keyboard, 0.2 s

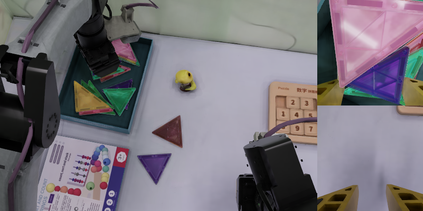R 172 690 109, 1 94 34, 100 0 -2, 30. L -134 793 416, 0 100 -1, 48 -1 -87, 61. Camera 817, 0 94 35, 100 0 0

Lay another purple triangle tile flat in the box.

L> r13 s1 x7
